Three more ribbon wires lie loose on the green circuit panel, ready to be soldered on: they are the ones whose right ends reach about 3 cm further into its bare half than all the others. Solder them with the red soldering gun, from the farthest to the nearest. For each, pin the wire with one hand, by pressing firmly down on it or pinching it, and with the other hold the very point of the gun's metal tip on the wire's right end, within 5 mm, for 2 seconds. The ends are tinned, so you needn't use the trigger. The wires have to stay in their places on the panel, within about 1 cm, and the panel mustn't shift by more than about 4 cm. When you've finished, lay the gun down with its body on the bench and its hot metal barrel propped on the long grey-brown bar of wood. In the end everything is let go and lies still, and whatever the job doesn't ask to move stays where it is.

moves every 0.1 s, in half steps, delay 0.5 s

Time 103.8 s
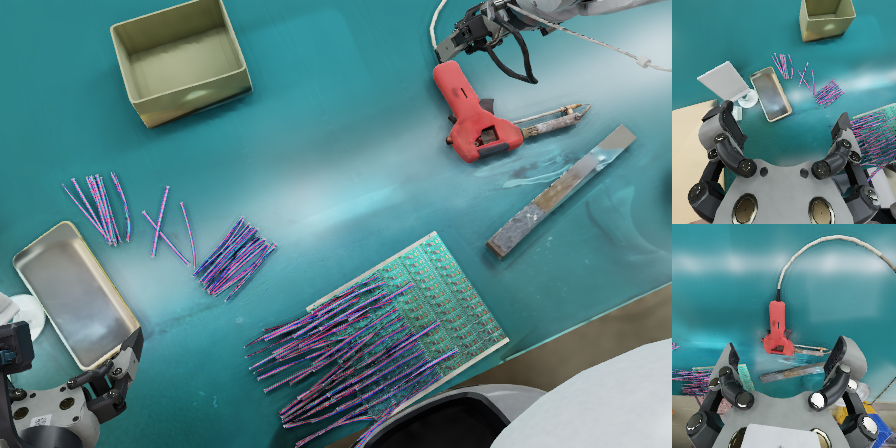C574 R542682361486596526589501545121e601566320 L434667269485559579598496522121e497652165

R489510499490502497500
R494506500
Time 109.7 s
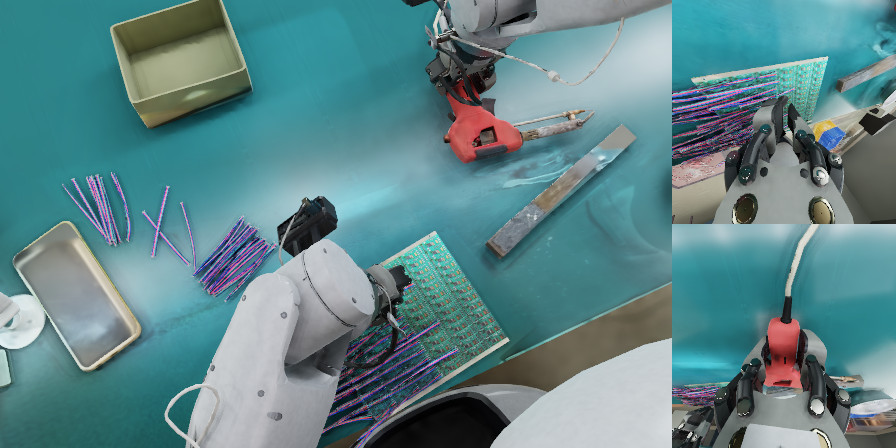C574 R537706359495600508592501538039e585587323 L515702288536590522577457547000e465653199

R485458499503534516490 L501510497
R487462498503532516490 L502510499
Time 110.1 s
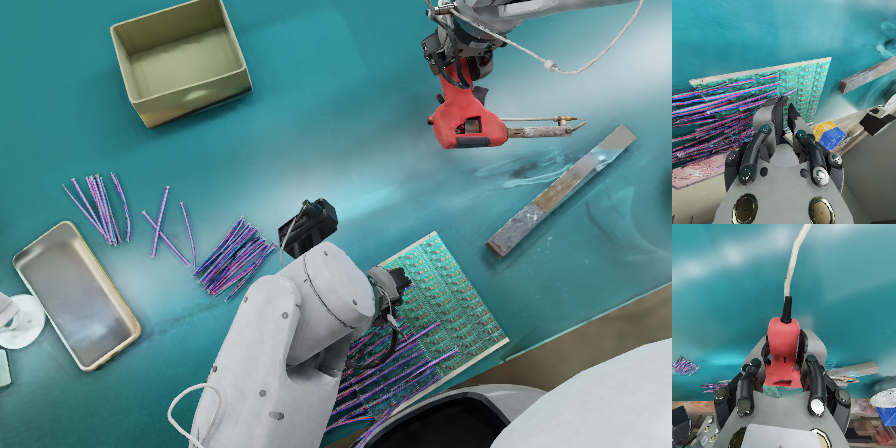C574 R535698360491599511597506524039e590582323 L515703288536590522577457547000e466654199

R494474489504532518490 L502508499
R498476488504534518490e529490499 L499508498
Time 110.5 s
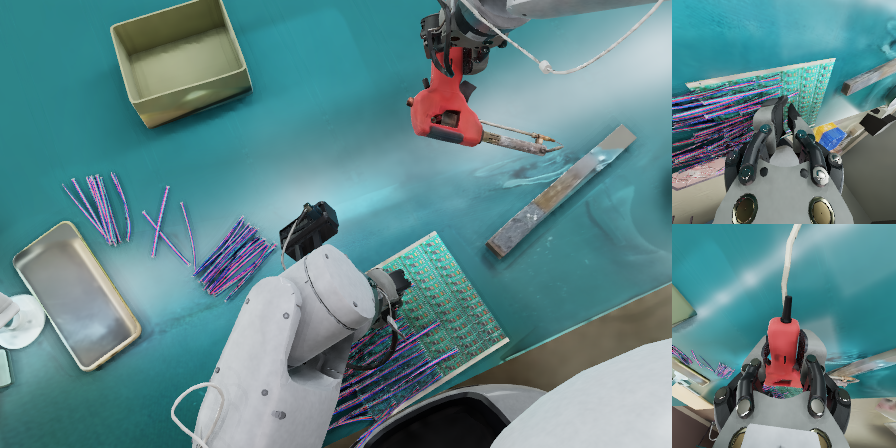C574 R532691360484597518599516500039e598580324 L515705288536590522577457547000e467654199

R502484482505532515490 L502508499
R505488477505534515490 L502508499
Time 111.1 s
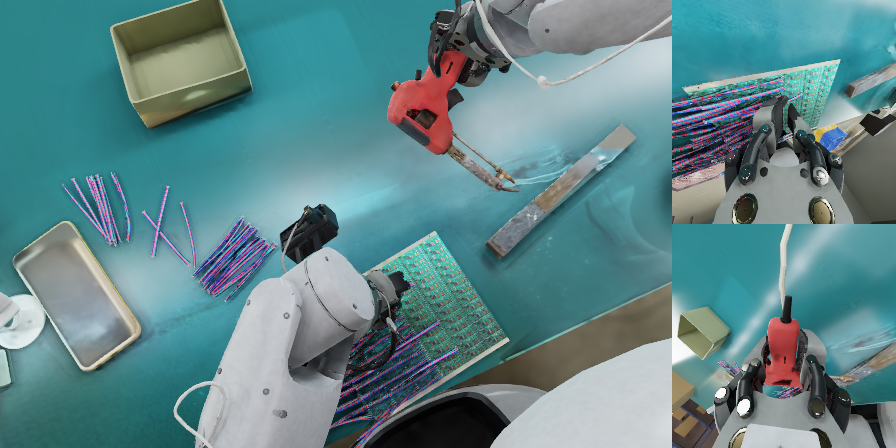C574 R532685356479592532587533463039e608580324 L515708288536590522577457547000e467654198

R508508461503532514490 L500506500
R509510457503532514490 L500506500
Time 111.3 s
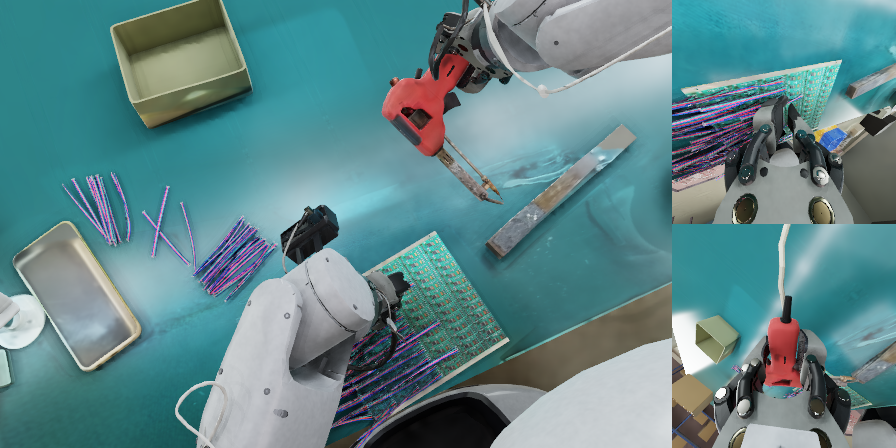C574 R533684354478590537580538453039e610580324 L516709288536590522577457547000e468655198

R506514456503532516490 L500504500
R504516456503528514490 L502504499
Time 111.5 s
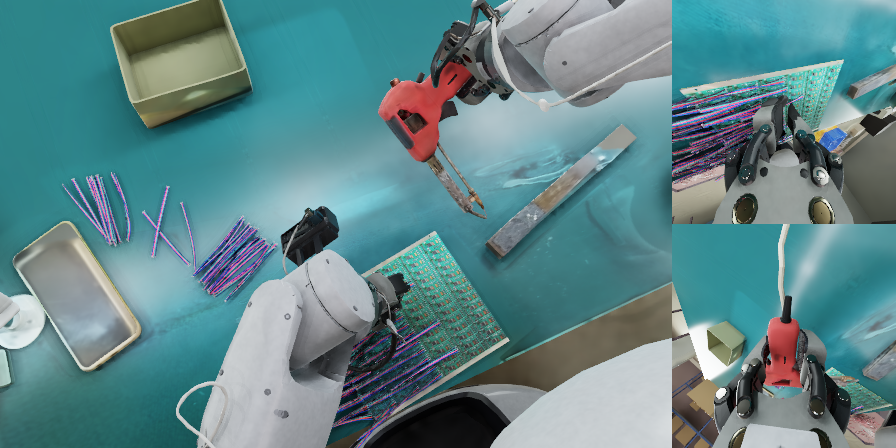C574 R534684351478588541571543445039e612582324 L516709287536590522577457547000e468655198

R500512468501518508490
R488510479499508504490 L499504498
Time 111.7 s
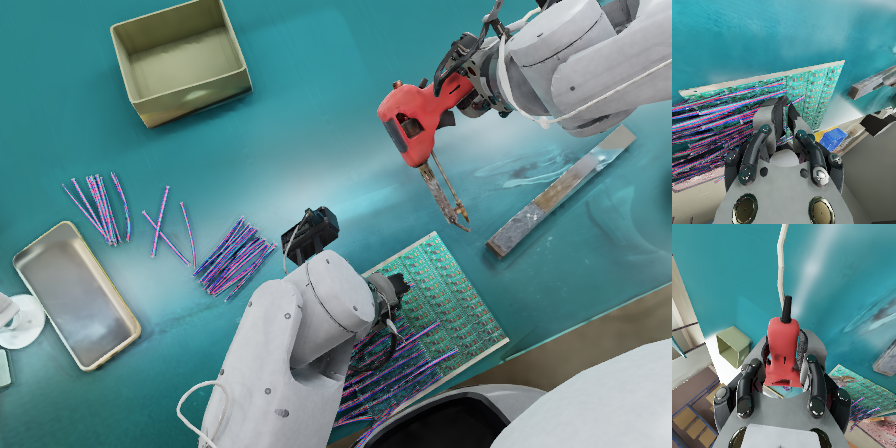C574 R535684347479586546561548437039e613584325 L516710287536590522577457547000e468655198

R480508486501504504490 L499504498
R481506487
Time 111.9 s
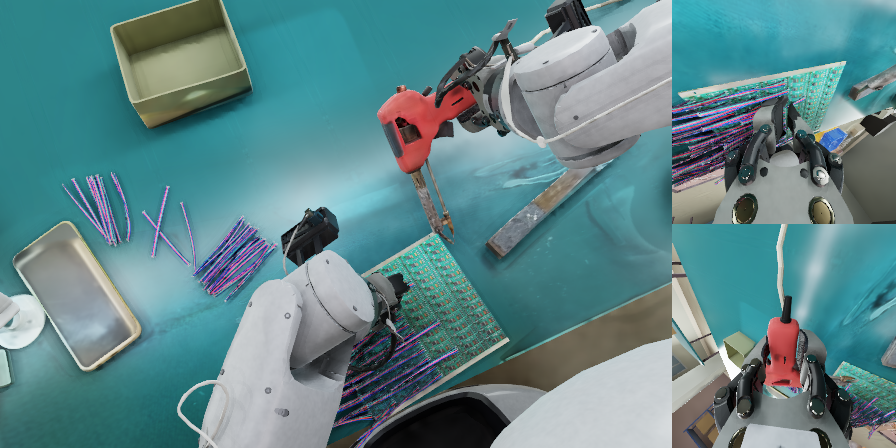C574 R536685344481585550550552431039e612587325 L516710288536590522577457547000e468655198

R483504493 L499504498
R484502497 L497506499
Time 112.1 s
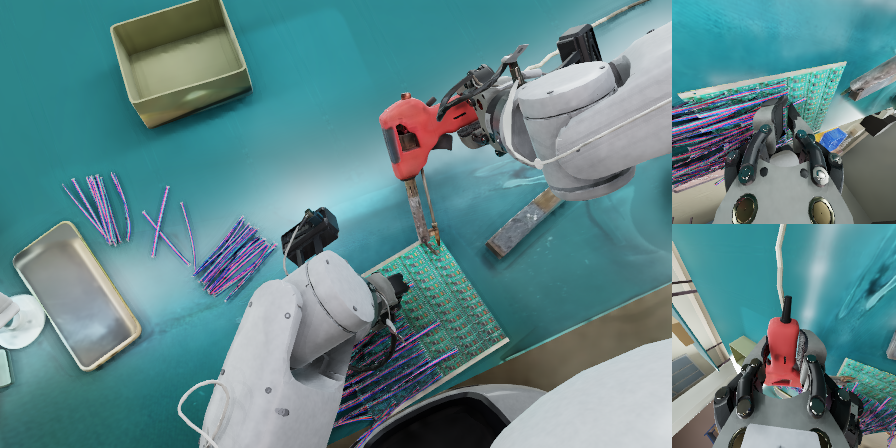C574 R537687340482583552542554427039e611589325 L516711288536590522577457548000e469655198

R485502499 L497506499
R485500499 L497506499e511504496
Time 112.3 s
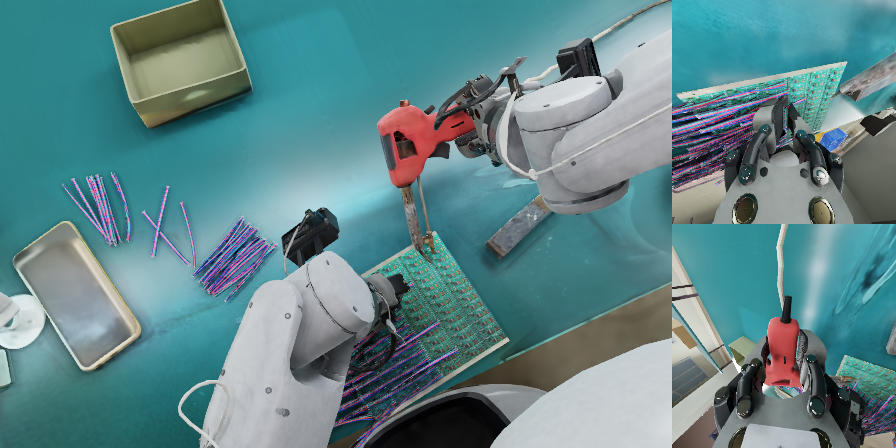C574 R537688338483583552540555426039e610591325 L516711288536590522577457547000e469655198

R487500498 L497508497e513504495
R487502498 L496510495
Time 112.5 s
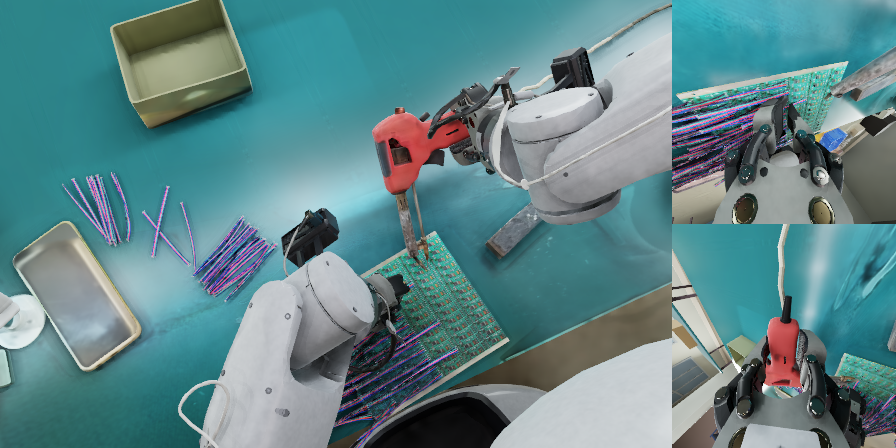C574 R535689336483583552539555426039e608592326 L516711287536590522577457547000e469655198

R487502498 L496512495
R490500501 L496510493
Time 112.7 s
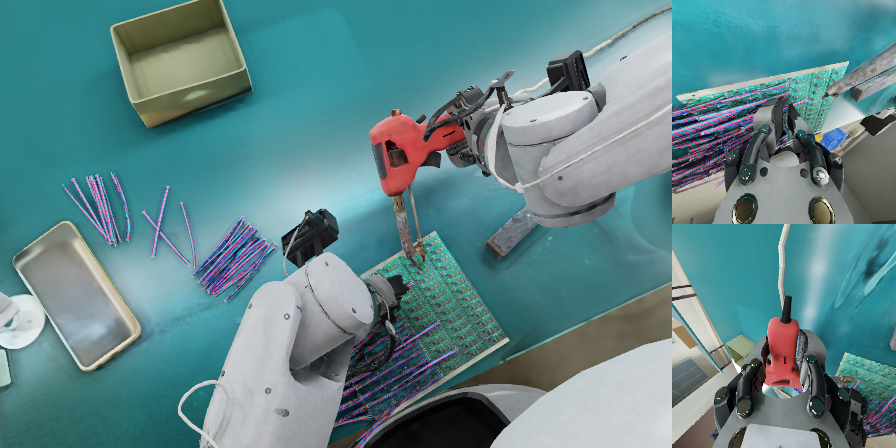C574 R534690336483583553539555426039e607592326 L516712287537590522577457547000e469655197

R492496503 L494510494
R495496504 L494510494
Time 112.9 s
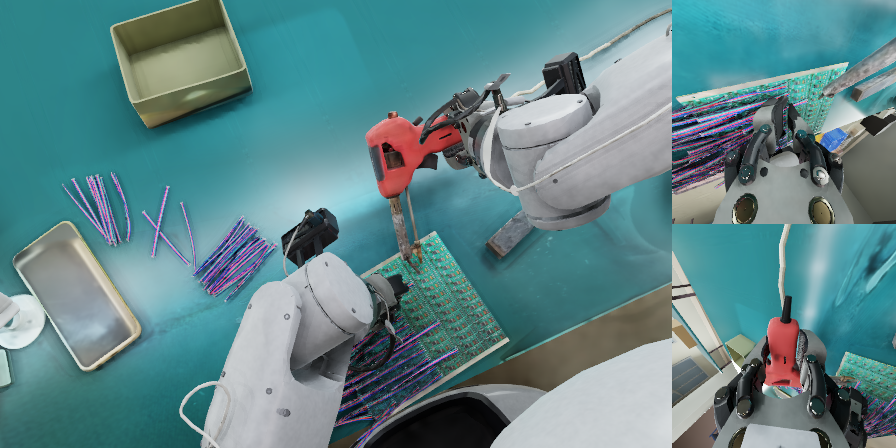C574 R533690335483583553539555426039e606593326 L516712288537590523577457547000e470655197

R494496502 L494510494
R495496504 L494510494
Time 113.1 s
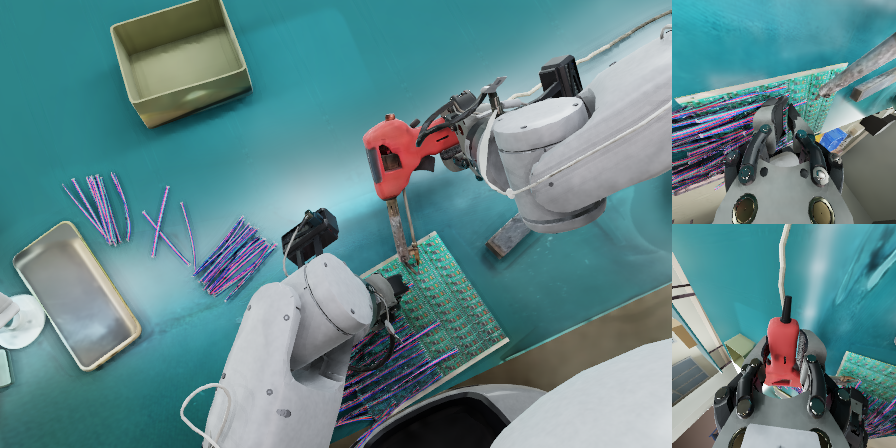C574 R532691335483583553539555426039e605593326 L516712288537590523577456547000e470656197

R495496504 L494510494
R497496503 L494510494
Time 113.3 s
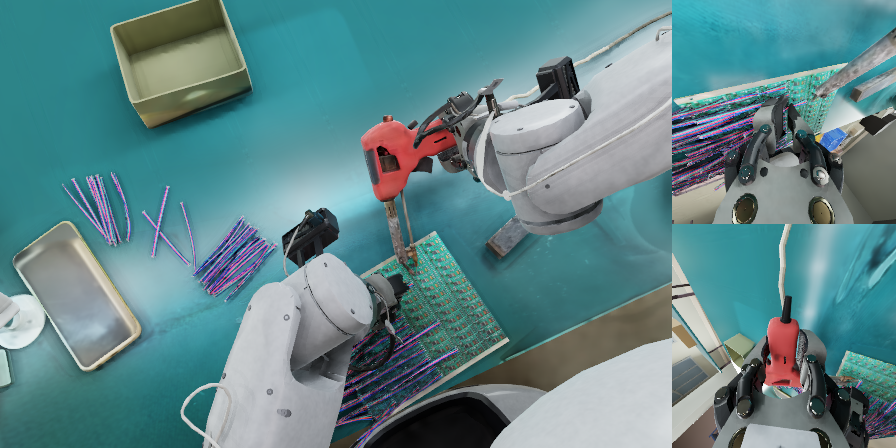C574 R532691335483583553539555426039e604594326 L516712288537590523577456547000e471656197

R496498501 L494510494
L494510494
L494510494
L494510494
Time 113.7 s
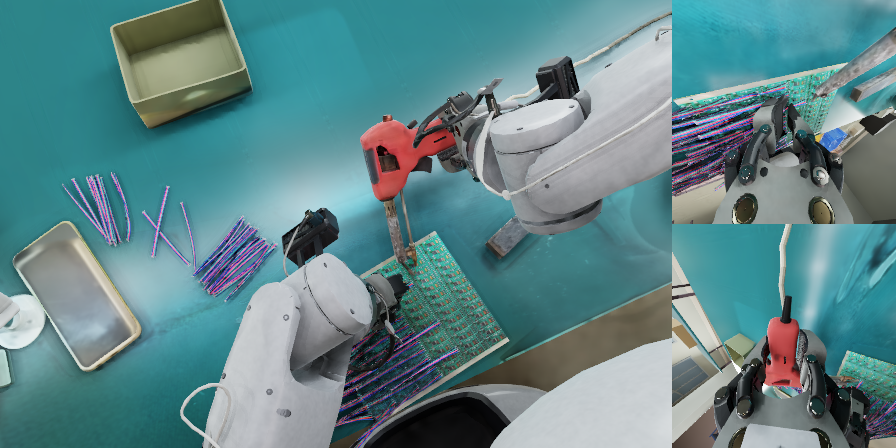C574 R532691335482583553539555426039e604594326 L516712288537590523577456546000e471656197

L494510494
R501502496 L494510494
R501504491 L494510494
R502508489 L493510492
R504510488 L493510492
R505510490 L493512492
R504510492 L493512492
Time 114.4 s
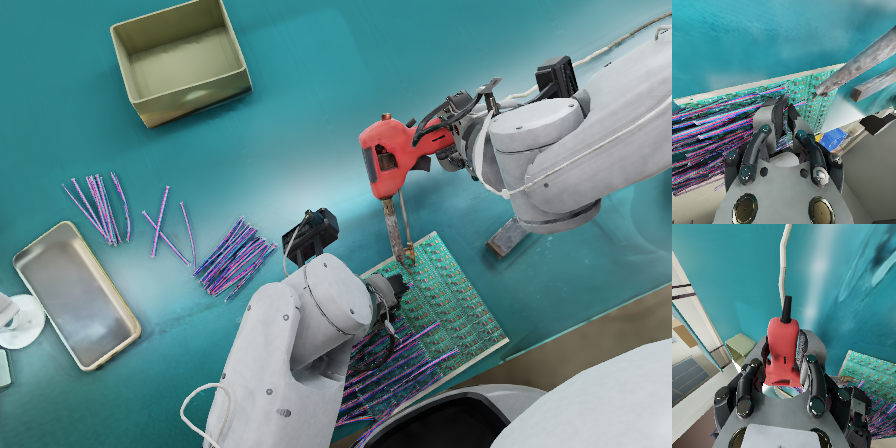C574 R531691335482583553539555426039e604594326 L516712288537590523577456546000e471656197

R504508494 L493512492
R503506497 L493510492
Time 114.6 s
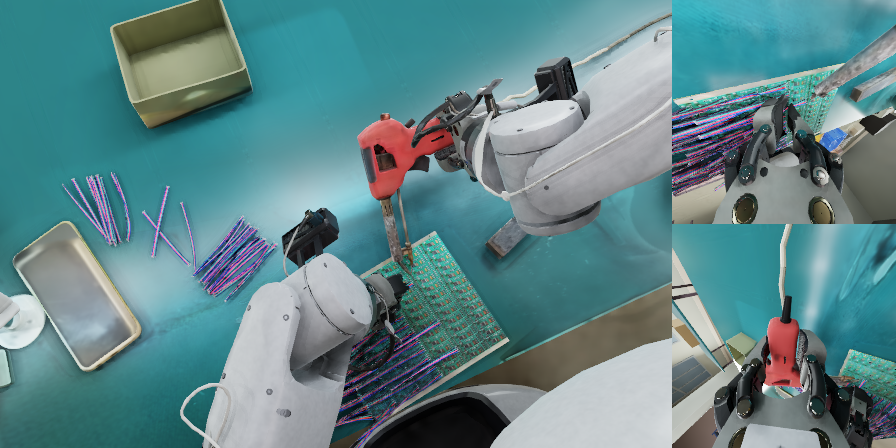C574 R531691335482583553538556426039e604594326 L516712288537590523577456546000e471656197

R503504497 L493510492
R503504497 L493512492
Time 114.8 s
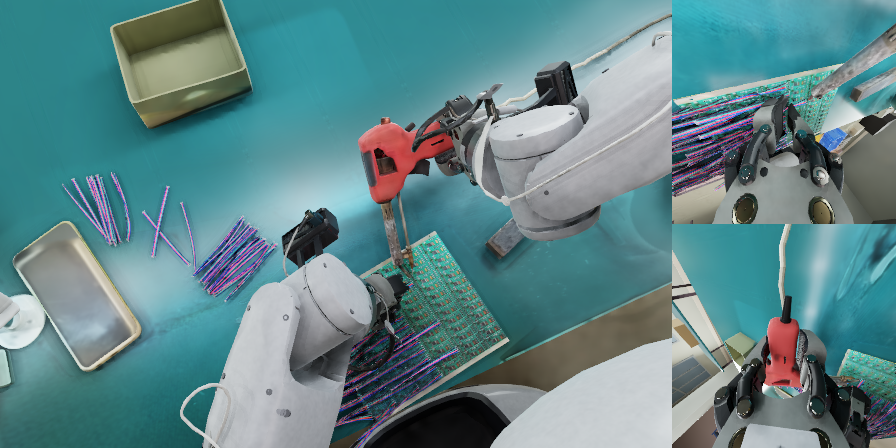C574 R531692334482583553538556426039e603594326 L516712288537590523577456546000e471656197

R503504497 L493512492
R504504499 L493510492
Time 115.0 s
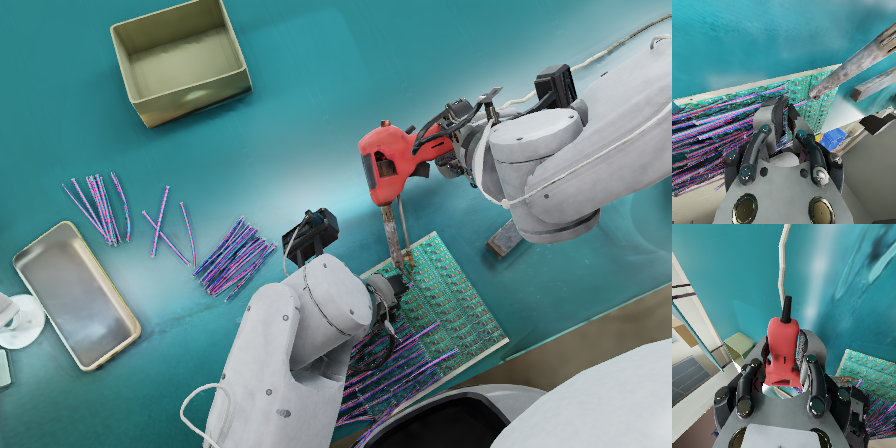C574 R531692333482583553538556426039e603595326 L516712288537590523577456546000e471656197

L493510492
L493512492
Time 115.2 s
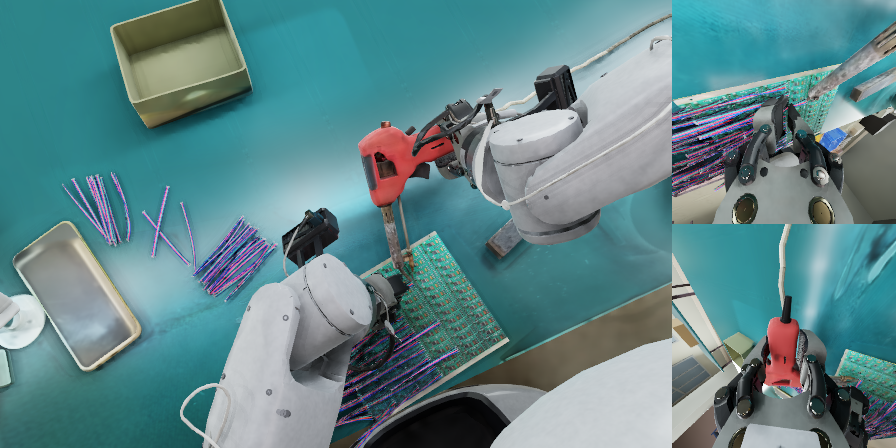C574 R531692333482583553538556426039e603595326 L516712288537590523577456546000e471656197

L493512492
L493510492
L493510492
L493510492
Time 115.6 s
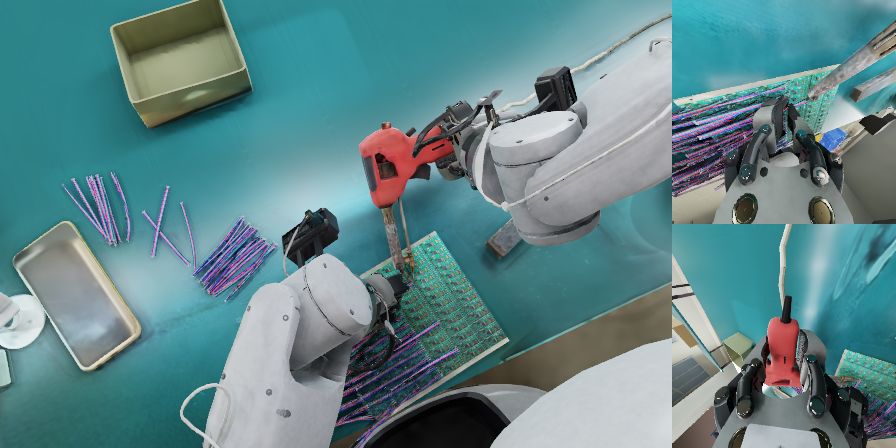C574 R532693333482583553539556426039e603595326 L516712288537590523577456546000e471656197

L493512492
L493512492
L493510492
L493510492
L493512492
L493512492
L493510492
L493510492
L493512492
L493512492
L493510492
L493510492
L493512492
L493512492
R502492499 L497504497
R503486497 L501498502
R511480488 L504482494
R518478479 L509466484
R519484476 L518468466
R518490477 L526480453
R510494486 L519492464
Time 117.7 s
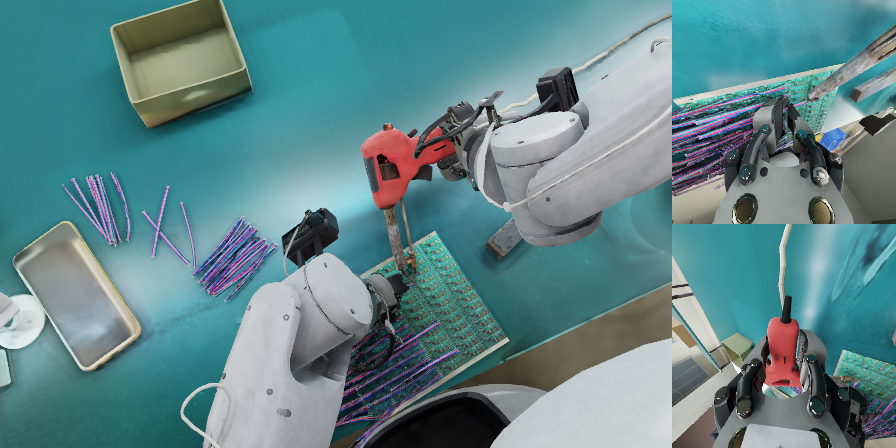C574 R532693333482583553539555426039e603595326 L516712288537590523577456547000e471656197

R509496489 L516502471
R511496488e492484501 L513508470
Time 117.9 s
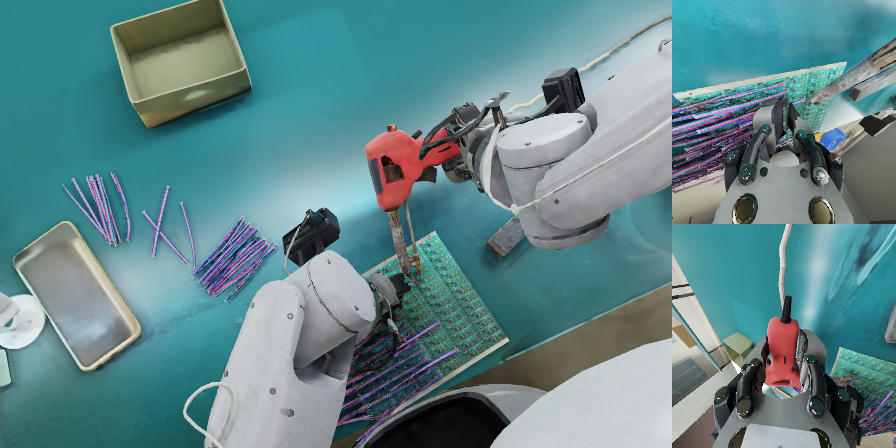C574 R534691331482583553539555426039e605594326 L516710287536590522577457548000e470655197

R507498489e489484499 L514508472
R503498490 L508514480e520504478
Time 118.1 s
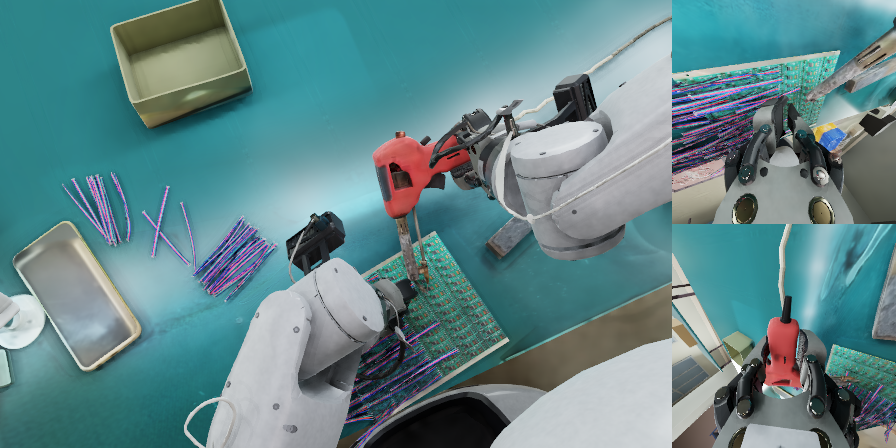C574 R536690328482583553539555426039e606593326 L518707284536590523577457548000e469655195

R504498488 L506518485e525506481
R505500490 L508514487
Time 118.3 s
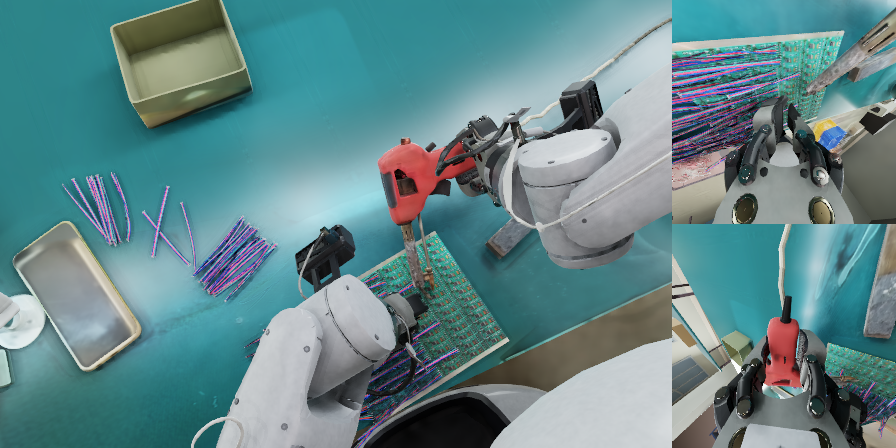C574 R537689327482583553539555426039e606593326 L520706281537590523577457547000e470655192

R504500492 L504514494
R502502493 L499514498
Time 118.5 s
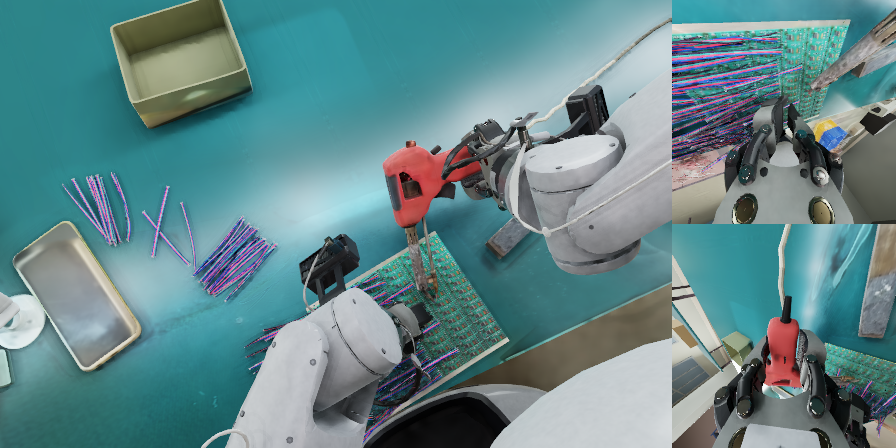C574 R538689325483583553538555426039e606592326 L522707278537590522577457547000e470655190

R503502490e485488499 L501514497
R503504490e483488499 L499512496
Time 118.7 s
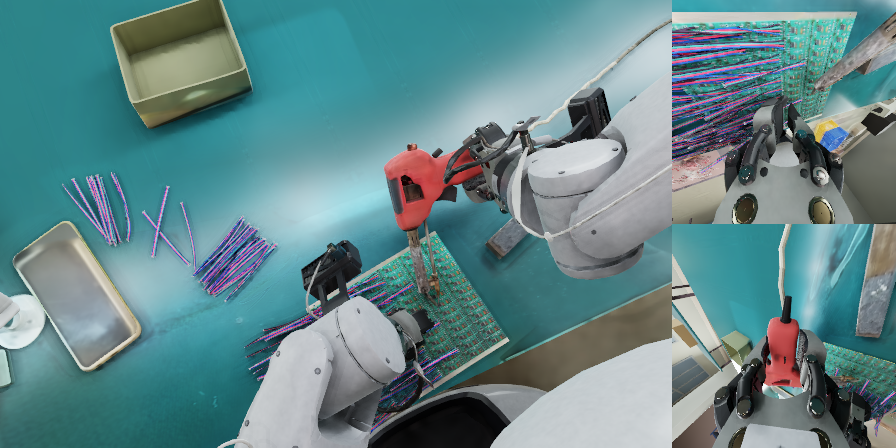C574 R539689325482583553539555426039e605591326 L522708277536590523577457547000e472655188

R502502493 L498512494e518504490
R500504494 L496512495e520504489
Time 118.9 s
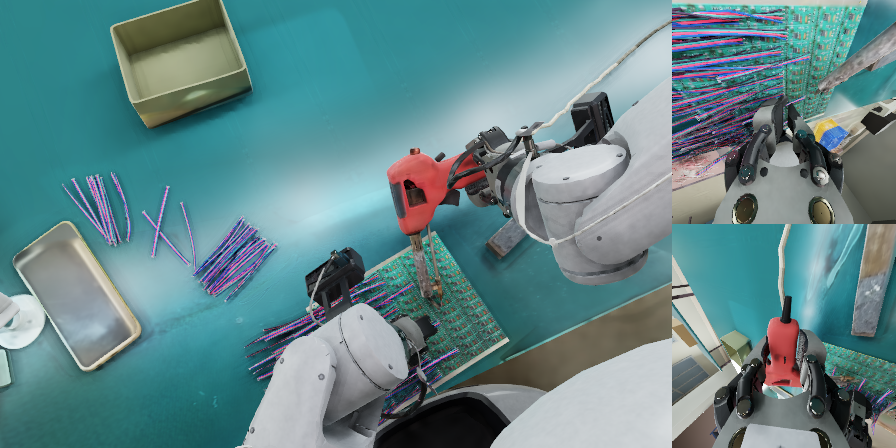C574 R539689324482583553539555426039e605591326 L523710275536590522577457547000e473655186

R498506494 L496514493
R499506496 L495512491
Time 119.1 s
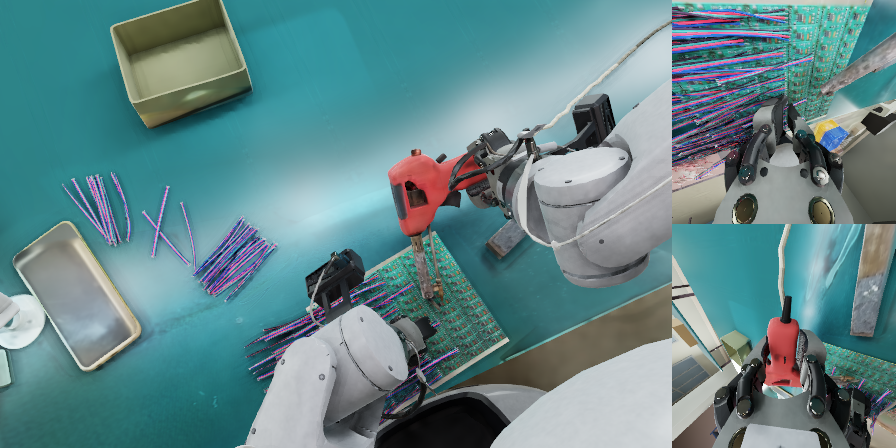C574 R540690323482583553538555426039e605591326 L523711275536590522577457547000e474655186

L495512491
L495512491
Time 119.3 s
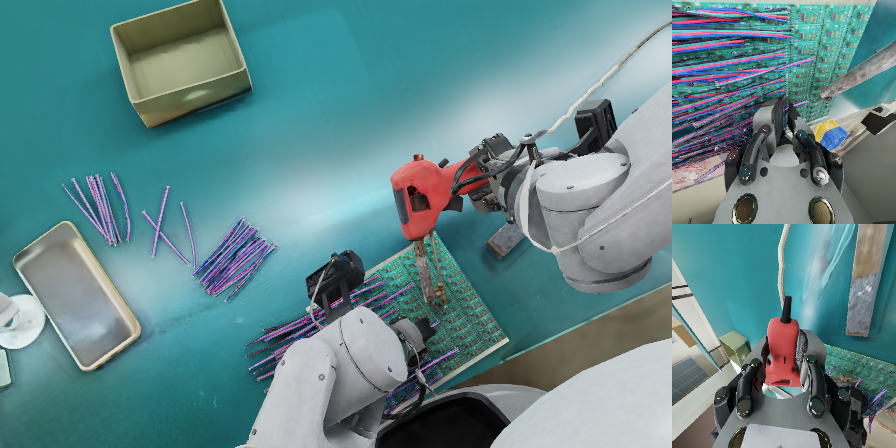C574 R540690322482583553539555426039e604590326 L523712275536590522577457547000e474656186

L495512491
L495512491
